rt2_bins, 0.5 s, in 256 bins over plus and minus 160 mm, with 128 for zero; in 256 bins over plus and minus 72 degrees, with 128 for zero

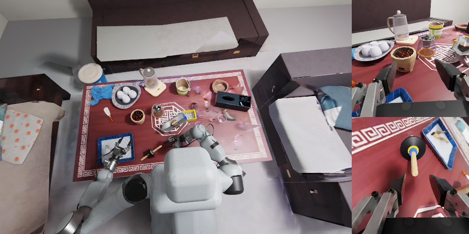R 290 100 109, -11 82 -57, 60 51 62, 42. L 333 380 202, 88 -39 -26, -40 -92 1, 61. Camera 0 40 1411, 37 -2 -93, -7 -100 0

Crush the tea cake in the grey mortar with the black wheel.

0 127 132 127 127 127 130 153 130 119 138 128 128 116 98
